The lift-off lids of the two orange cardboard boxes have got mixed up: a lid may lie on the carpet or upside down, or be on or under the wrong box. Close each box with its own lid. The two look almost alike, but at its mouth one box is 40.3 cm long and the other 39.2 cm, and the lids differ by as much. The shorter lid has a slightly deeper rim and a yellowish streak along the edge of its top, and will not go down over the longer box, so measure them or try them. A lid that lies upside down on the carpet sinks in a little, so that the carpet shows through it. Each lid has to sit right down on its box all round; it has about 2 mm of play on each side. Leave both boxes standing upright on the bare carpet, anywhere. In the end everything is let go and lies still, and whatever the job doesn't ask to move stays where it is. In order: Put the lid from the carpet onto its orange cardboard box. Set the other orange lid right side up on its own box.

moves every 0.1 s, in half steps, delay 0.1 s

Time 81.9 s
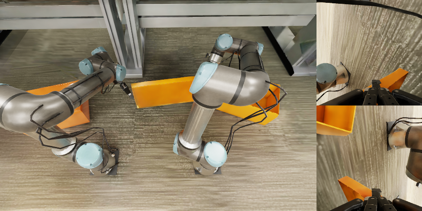C559 R560700397462569439489431428000 L456700384552569450471570566000

R468540502492498501500 L479536490492496497500
R468540502490498501500 L477538490492496497500
R466542503490498499500 L477538490492496497500
R466542503490496499500 L477540490492496497500
R466542503490496499500 L477540490492496497500
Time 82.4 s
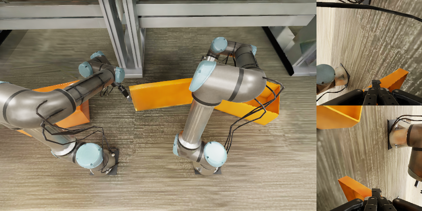C559 R556706398464567435490428432000 L452707382554566448470573562000

R470536502492498499500 L479534492494496498500
R470536504490498499500 L480534495492496497500
R469536506490498499500 L480534497490496497500
R469538508488498499500 L478536498490496497500
R467538510488498499500 L478536498488496497500
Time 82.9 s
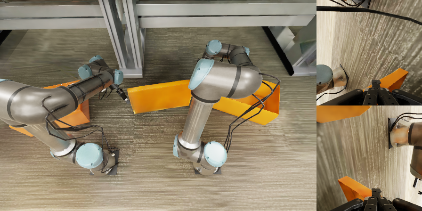C559 R553711398465564432490425435000 L449712381555564446469575558000

R467538512486498499500 L478536498488496497500
R467538512486498499500 L476536498486496497500
R473530508490498499500 L482528499490498497500
R477522516484500499500 L487520511486498495500
R482516527480500497500 L490512523482500495500
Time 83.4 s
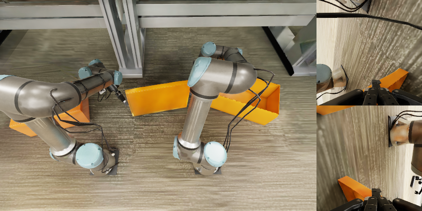C559 R549717400467560427491421439000 L445717381556560443469579553000

R483510535474500496500 L493508534476500494500
R483508541472500496500 L493508542472500494500
R486508533476500496500 L493506534478500494500
R485508535476500496500 L493504536476500494500
R485508535474500496500 L493504538476500494500
